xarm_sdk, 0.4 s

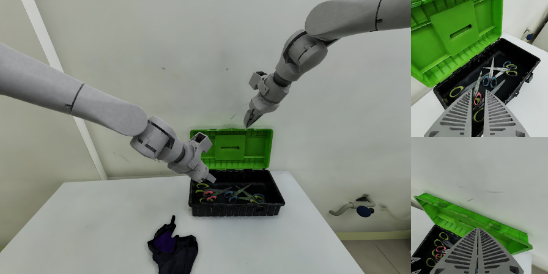R 674 -150 318, 48 21 -85, 42 -91 1, 0. L 518 8 168, 44 -40 -81, -70 -71 -3, 24. Base. Camera 46 26 626, 86 0 -50, -1 -100 -1
right.set_servo_cartesian([674.1, -150.2, 317.9, 179.4, -31.8, 25.3])
right.set_gripper_position(0)
left.set_servo_cartesian([517.8, 8.2, 167.8, -178.1, -36.2, -45.4])
left.set_gripper_position(170)
base.move(0.0, 0.0, 0.0)

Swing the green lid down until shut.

right.set_servo_cartesian([684.4, -134.0, 319.3, 179.4, -32.2, 25.2])
left.set_servo_cartesian([514.2, 21.8, 175.5, -178.2, -40.0, -43.9])
left.set_gripper_position(85)
base.move(0.0, 0.1, 0.0)
